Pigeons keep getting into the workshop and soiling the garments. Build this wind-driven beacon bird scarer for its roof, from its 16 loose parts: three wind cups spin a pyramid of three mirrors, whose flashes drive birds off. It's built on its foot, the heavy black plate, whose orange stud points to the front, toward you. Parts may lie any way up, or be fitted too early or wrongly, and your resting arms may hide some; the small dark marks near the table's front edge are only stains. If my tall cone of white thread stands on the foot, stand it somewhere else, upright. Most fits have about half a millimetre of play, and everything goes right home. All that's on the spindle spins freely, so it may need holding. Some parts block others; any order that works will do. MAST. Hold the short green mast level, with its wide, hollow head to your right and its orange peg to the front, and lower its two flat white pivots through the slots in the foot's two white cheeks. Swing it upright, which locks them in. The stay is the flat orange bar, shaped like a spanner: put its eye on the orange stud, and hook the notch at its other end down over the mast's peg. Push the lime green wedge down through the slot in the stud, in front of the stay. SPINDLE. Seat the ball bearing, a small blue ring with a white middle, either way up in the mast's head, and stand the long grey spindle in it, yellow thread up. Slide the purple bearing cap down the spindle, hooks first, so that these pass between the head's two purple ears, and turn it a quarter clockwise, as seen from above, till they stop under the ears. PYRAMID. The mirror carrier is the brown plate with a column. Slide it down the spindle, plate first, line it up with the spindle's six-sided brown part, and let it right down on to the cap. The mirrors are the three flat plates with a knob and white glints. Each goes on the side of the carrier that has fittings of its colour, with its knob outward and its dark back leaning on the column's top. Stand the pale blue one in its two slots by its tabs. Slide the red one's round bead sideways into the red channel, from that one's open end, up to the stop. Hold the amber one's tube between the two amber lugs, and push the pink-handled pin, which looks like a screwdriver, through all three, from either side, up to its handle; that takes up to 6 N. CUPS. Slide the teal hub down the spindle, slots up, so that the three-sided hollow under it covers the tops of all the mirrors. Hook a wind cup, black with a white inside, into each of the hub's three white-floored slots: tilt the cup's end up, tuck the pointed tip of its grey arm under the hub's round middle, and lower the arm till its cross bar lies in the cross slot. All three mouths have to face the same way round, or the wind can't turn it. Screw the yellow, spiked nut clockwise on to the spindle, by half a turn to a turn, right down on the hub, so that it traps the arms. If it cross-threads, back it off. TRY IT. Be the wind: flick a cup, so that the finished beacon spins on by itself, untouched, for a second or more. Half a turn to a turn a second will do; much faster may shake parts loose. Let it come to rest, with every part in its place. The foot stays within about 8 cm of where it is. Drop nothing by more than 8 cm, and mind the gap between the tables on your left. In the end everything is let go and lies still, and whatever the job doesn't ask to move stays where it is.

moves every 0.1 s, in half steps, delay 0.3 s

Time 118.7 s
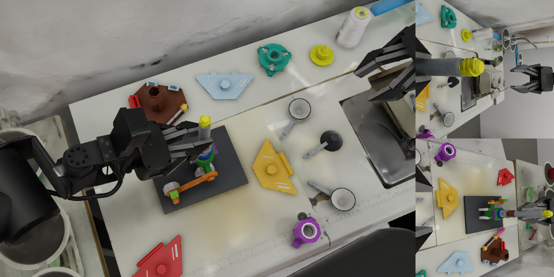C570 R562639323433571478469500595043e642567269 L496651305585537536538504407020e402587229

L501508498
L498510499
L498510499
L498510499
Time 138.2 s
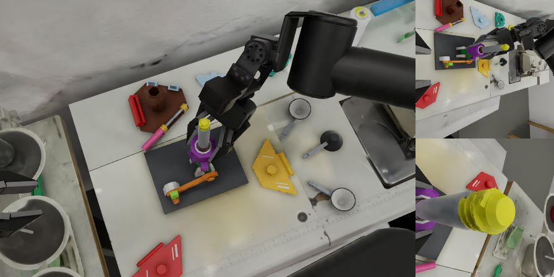C570 R493667303454571446422497563046e598618301 L441617271567571522531500405032e398582174

hold
hold
R500500500501516503490
R499500502499530502490
R504502502498534499490
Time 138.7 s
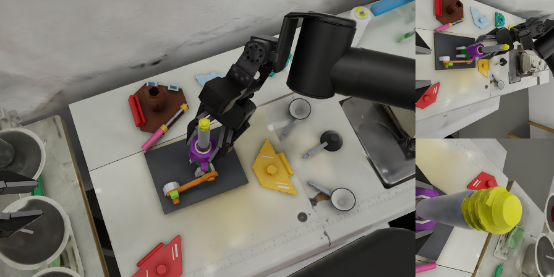C570 R493668303454571446422497563046e599618300 L441617271567571522531500405032e398582174

R502502501500536500490
R502502501500536500490
R504502502500534500490
R504502502500536500490
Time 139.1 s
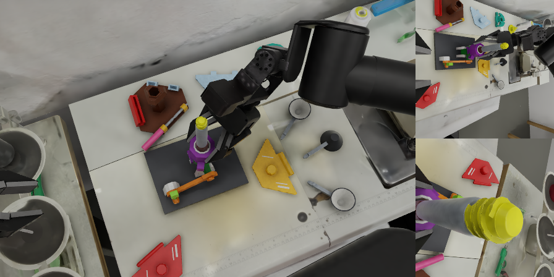C570 R492667304441570459440496580046e604618297 L441617271567571522531500405032e398582174

R504502502498536499490
R504502502498536499490
R502502501500536500490
R502500501499534502490
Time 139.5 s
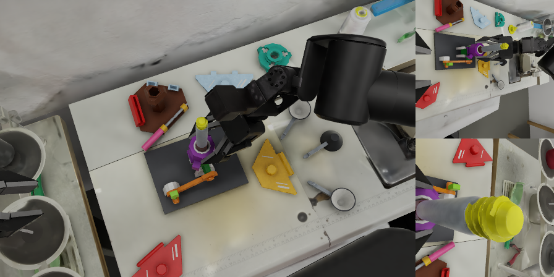C570 R492667304432569477465497594046e609620292 L441617271567571522531500405032e398582174

R502500501497534501490
R502500501498536499490
R502500501500536500490
R502500501499534502490
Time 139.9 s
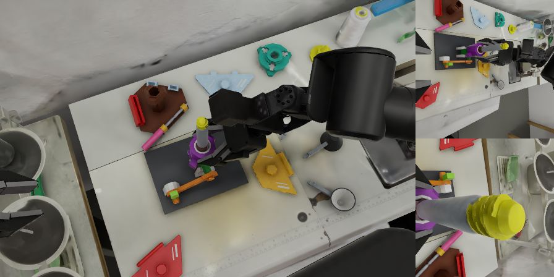C570 R492668305428569495491498600046e611625287 L441617271567571522531500405032e398582174

R502500501497534501490
R502500501497536501490e473558442
R502500501499536502490e467560436
R502500501497534501490
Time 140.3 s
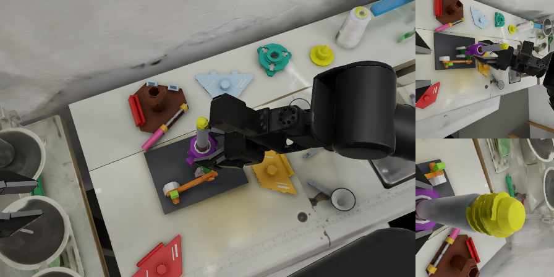C570 R492668305428569513517498599046e608633278 L441617271567571522531500405032e398582174

R502500501497532501490
R502500501499524502490
R501500498499516502490e490512483
R502500501498510499490e497502497
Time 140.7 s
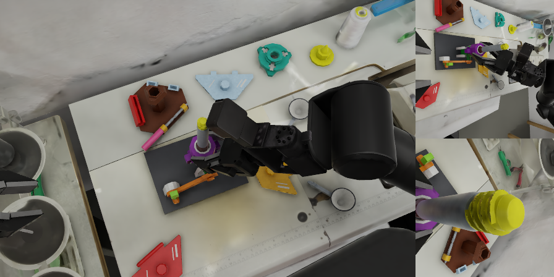C570 R492668305433568529539499592046e602642269 L441617271567571522531500405032e398582174

R500500500500500500490
R500500500500500500490
hold
hold
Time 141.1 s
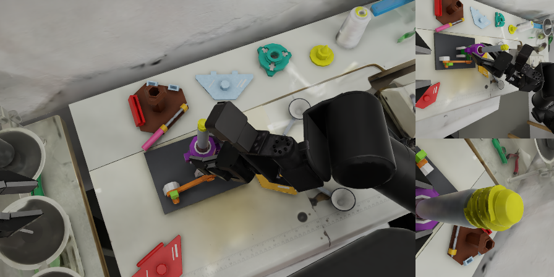C570 R492668305434568533544500590046e600644265 L441617271567571522531500405032e398582174

hold
hold
R500500500500500500514
R500500500500500500514
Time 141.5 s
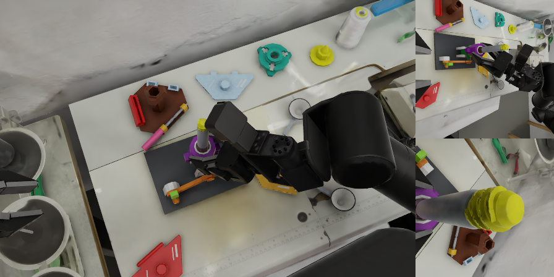C570 R492668305435568533544499590046e600644266 L441617271567571522531500405032e398582174

R500500500500500500512
hold
hold
hold
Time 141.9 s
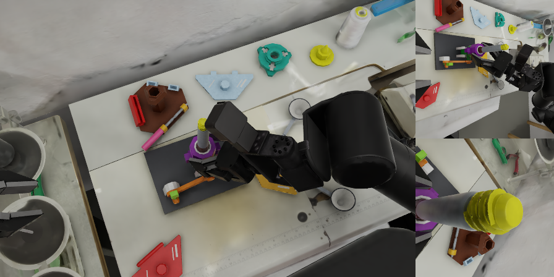C570 R492668305434568533544500590058e600644265 L441617271567571522531500405032e398582174

hold
R513486495
R527474488
R537460485
R544456484e539480506
R548466525504498506500e583442529
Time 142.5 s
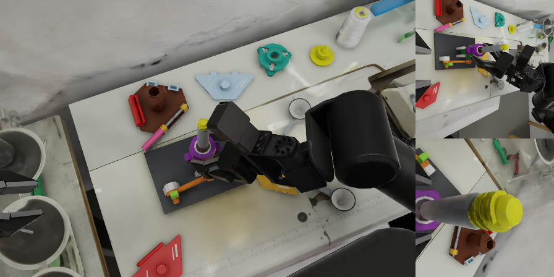C570 R496664303435569532544500590058e604642266 L441617271567571522531500405032e398582174

R554484571507494509500
R560498589505492509494
R562504592505492509494
R551508589505492509492
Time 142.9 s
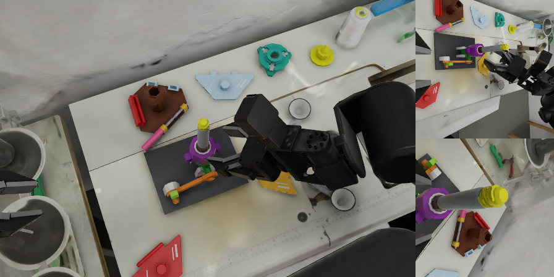C570 R503658308430564531542501591058e614635267 L441617271567571522531500405032e398582174

R535514580504492511495
R507520569503494512495
R491526557504494511500
R458528541503490512500
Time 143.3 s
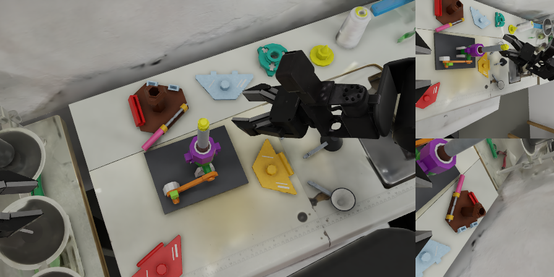C570 R512658325422556528535501594051e626624270 L441617271567571522531500405032e398582174

R440532533503490512500
R415536520503490514500
R402540514503490514500
R396542509503490514500
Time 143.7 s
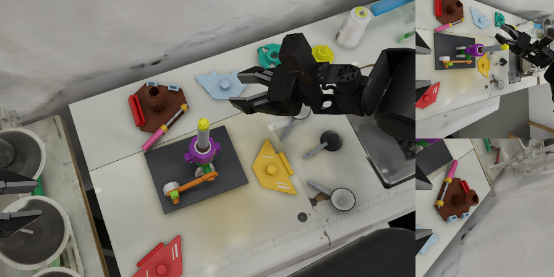C570 R506664335416549525529501596048e620628272 L441617271567571522531500405032e398582174

R398542510503490512500
R412536508504492511500
R425528507502494510500
R447520506501494507500
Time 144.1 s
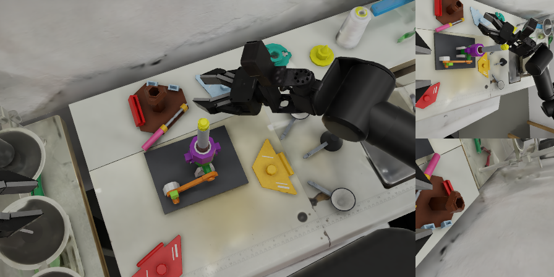C570 R486673338410540520522501597048e604638275 L441617271567571522531500405032e398582174

R465512505
R483504504
R492500499
hold
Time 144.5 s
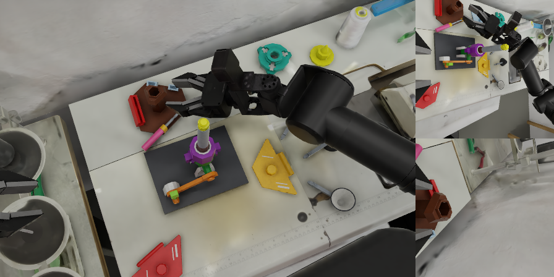C570 R475678339408535518519500598048e593642277 L441617271567571522531500405032e398582174

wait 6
R493506501
R486512503
R484514502
R486512503
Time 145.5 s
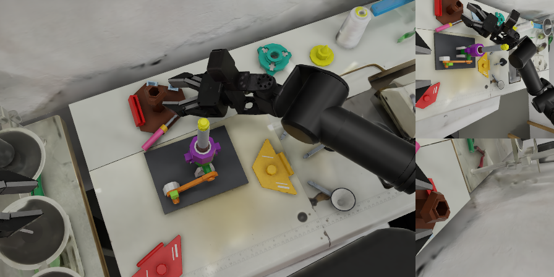C570 R473679339408535517519500598048e591642277 L441617271567571522531500405032e398582174

R488512503
R490510502
R493508501
R493508501501500503500
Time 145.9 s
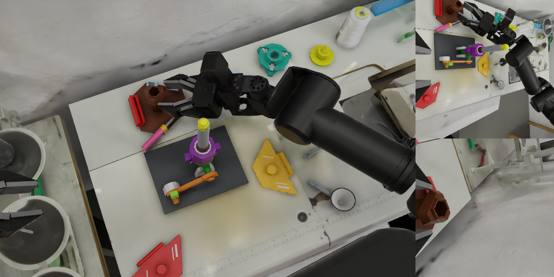C570 R471681340408535517519500598048e588643278 L441617271567571522531500405032e398582174

R493508501
R493510501
R495508502
R495506502
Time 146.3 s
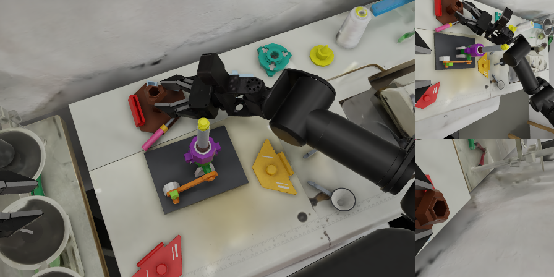C570 R469683340407534517519500598048e585643278 L441617271567571522531500405032e398582174

R495508502
R495506502
R496504500
R496502500
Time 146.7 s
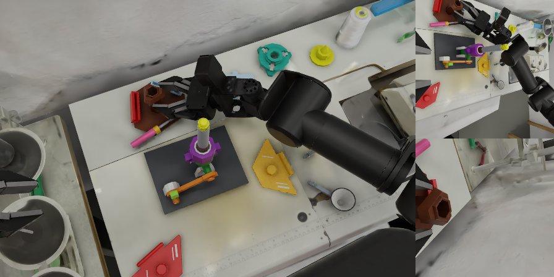C570 R468684340408534518519500598048e584643278 L441617271567571522531500405032e398582174

R496504500
R497504503
R497504501
R497502501
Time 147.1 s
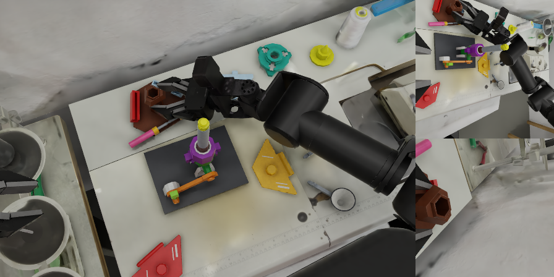C570 R467685340407534518519500598048e583644278 L441617271567571522531500405032e398582174

R496502500
R496504500
R497504501
R497504501
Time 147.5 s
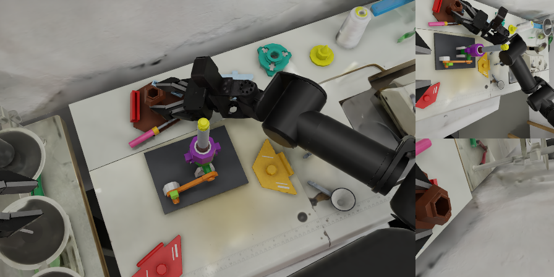C570 R466686340408534518519500598048e582644278 L441617271567571522531500405032e398582174

R497502501
R496502500
R497502501500498500460
R500500500500498500460
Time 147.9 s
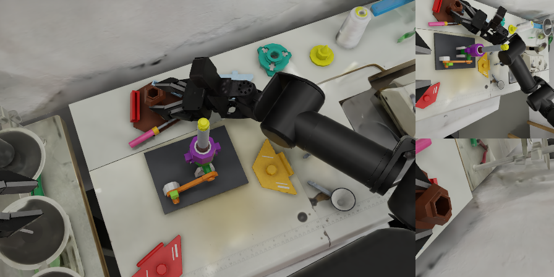C570 R465686341408534518519500598048e581644278 L441617271567571522531500405032e398582174

R501500503500500500464
R501500503500500500468
R501500503500500500467
R500500500500500500467
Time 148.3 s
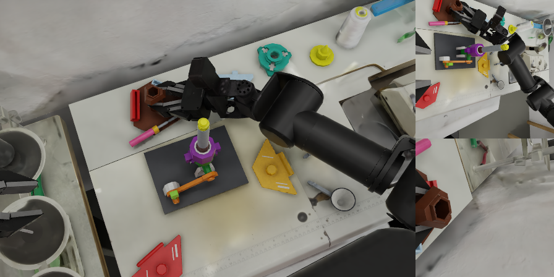C570 R465686340407534517518500598033e581643279 L441617271567571522531500405032e398582174

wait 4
R500480500
R500460500
R501432498
R503420497502498501490
R511402485504490502490
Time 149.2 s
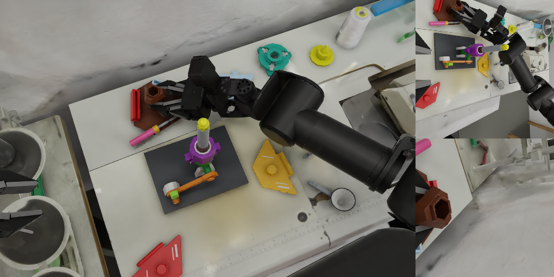C570 R465683340408534516518500598033e582643279 L441617271567571522531500405032e398582174

R517390477503486503490
R520382474503484503490
R521384472504484502490
R522382475504484502490
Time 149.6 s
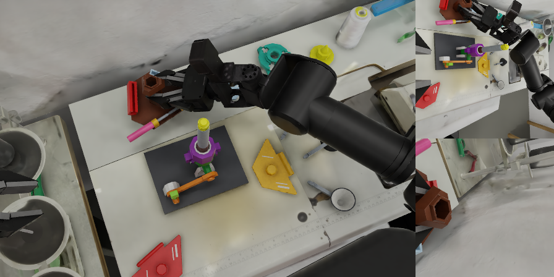C570 R467666337407534511512501599033e589639282 L441617271567571522531500405032e398582174

R522382475503482503490
R522382475505482504490
R522384475506484502490
R523384473504484502490
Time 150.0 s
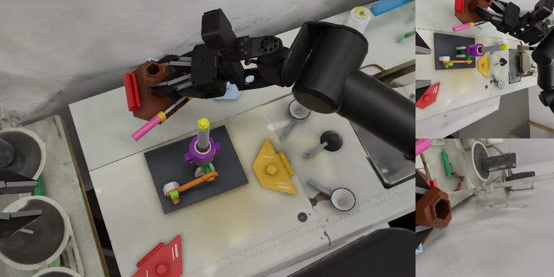C570 R472641330406533498498501600033e597632288 L441617271567571522531500405032e398582174

R523382473504484502490
R530402467506484502490
R535420459505484504490
R547462442504484502490
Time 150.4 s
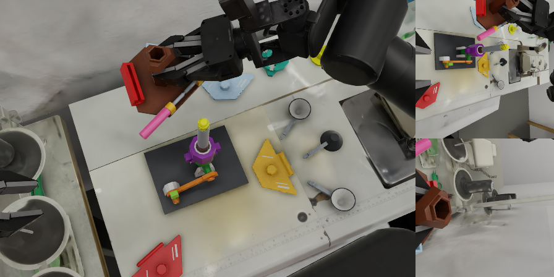C570 R477622324406533488487501599033e600626292 L441617271567571522531500405032e398582174

R556488431504484502490
R554512430500486500490
R548518440500488500490
R534514456500492500490
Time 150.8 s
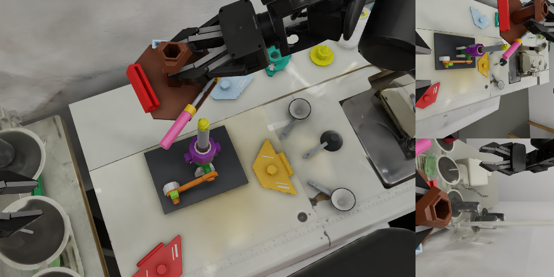C570 R487613311408532476474497597033e609621292 L441617271567571522531500405032e398582174

R523510471
R513504486
R504502495
hold
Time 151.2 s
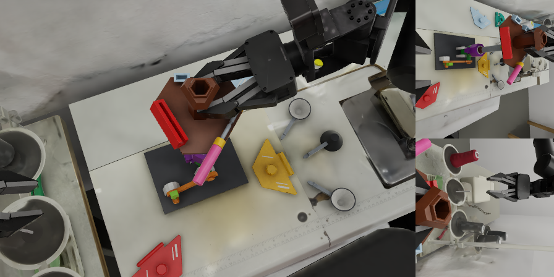C570 R493615303409532472470498595033e616620287 L441617271567571522531500405032e398582174

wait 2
R501502498502482501490
R501508498502466501490
R497512507500464500490
R498510506500464500490
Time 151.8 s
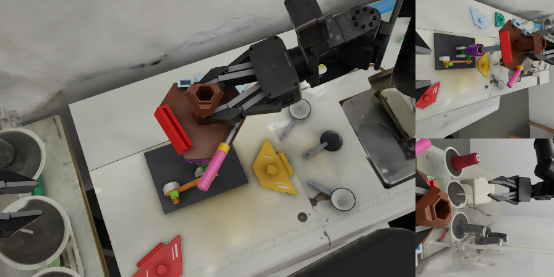C570 R494616302412532464461497592033e615620288 L441617271567571522531500405032e398582174

R498512506500478500490
R495516507500490500490
R497520501
R499520502
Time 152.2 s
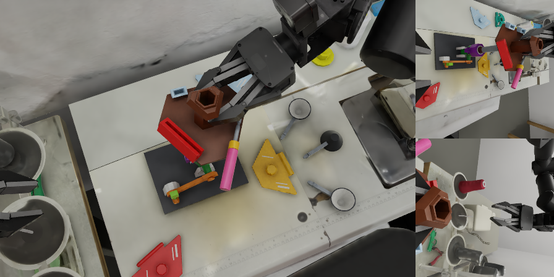C570 R494619302422532447443496582033e610620291 L441617271567571522531500405032e398582174

R500522500
R500526500
R500528500
R500530500
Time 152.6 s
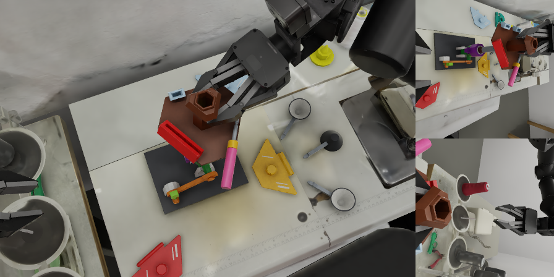C570 R494622303422532446442496581033e609621291 L441617271567571522531500405032e398582174

R500530500
R500532500
R500524500
R499524497
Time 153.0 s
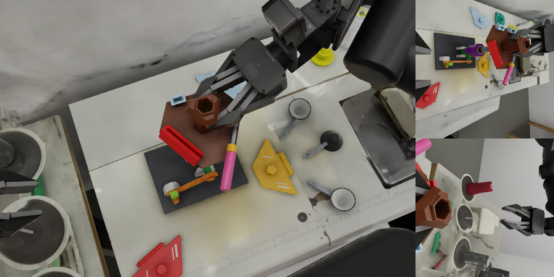C570 R493628303422532446442496581033e609623290 L441617271567571522531500405032e398582174

R499526497
R501528498
R500520500
R500518500
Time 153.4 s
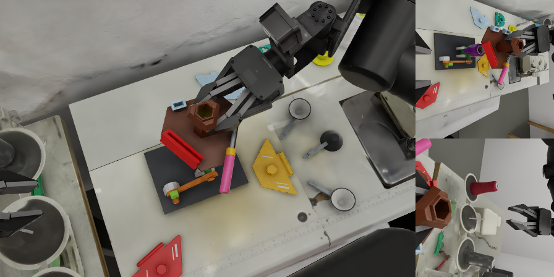C570 R493633303422532446442496581033e609624289 L441617271567571522531500405032e398582174

R500518500
R500520500
R500518500
R501516498
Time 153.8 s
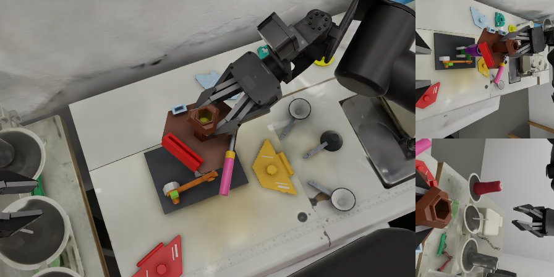C570 R493636303422532446442496581033e609625288 L441617271567571522531500405032e398582174

R501514498
R500512500
R500512500
R501510498
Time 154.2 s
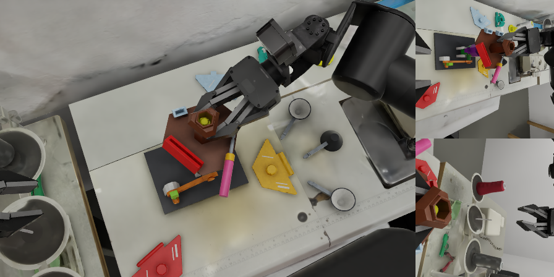C570 R493639303422532446442496581033e609626287 L441617271567571522531500405032e398582174

R499510497
R498510499
R500510500
R500508500
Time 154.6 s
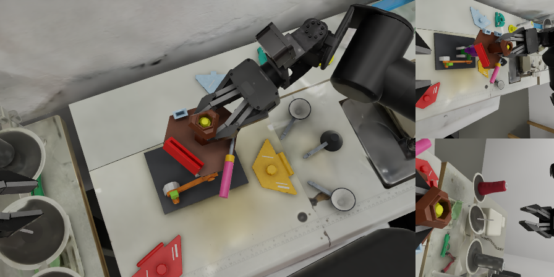C570 R493640303422532446442496581033e609627287 L441617271567571522531500405032e398582174

R501508498
R501508498
R500508500
R500508500
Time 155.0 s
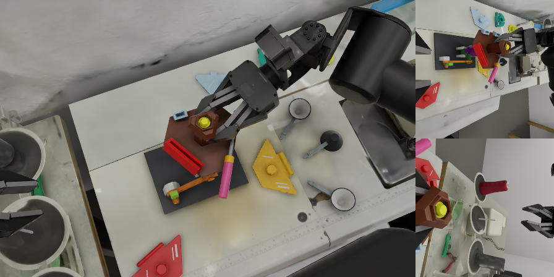C570 R493641303422532446442496581033e609627286 L441617271567571522531500405032e398582174

R501508498
R501508498
R500508500
R498506499
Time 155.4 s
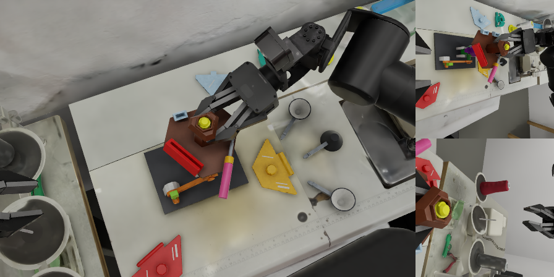C570 R493642303422532446442496581033e609627286 L441617271567571522531500405032e398582174

R499506497
R501508498
R500506500
R500504500
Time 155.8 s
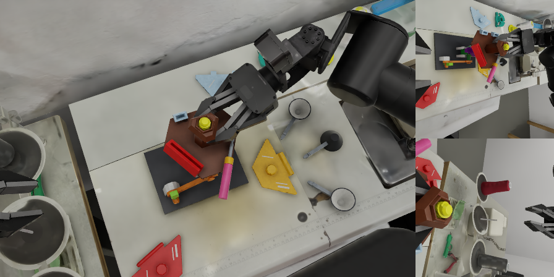C570 R493643303422532446442496581033e608628286 L441617271567571522531500405032e398582174

hold
hold
hold
R500504500
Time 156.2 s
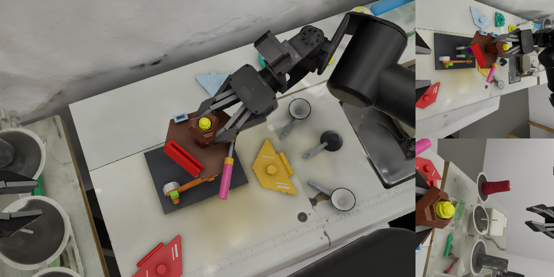C570 R493644303422532446442497581033e608628286 L441617271567571522531500405032e398582174

R500504500
R500506500
R500506500
R500506500
R500504500
R501506498
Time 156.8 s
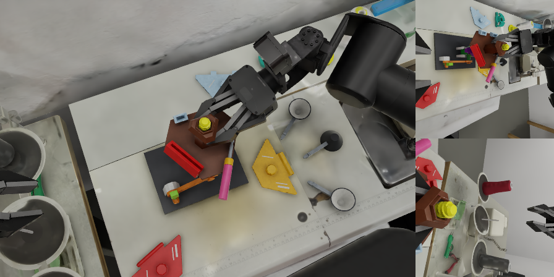C570 R493645303422532446442497581033e608628286 L441617271567571522531500405032e398582174

R499506497
R498506499
R500504500
R500506500
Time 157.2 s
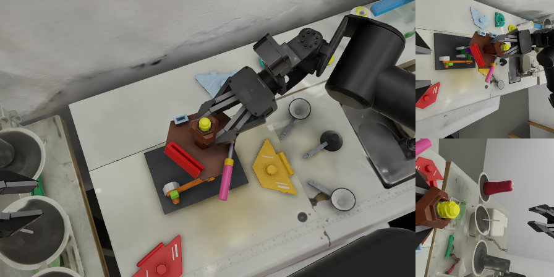C570 R493646303422532446442497581033e608628285 L441617271567571522531500405032e398582174

R500506500
R500506500
R500506500
R500506500
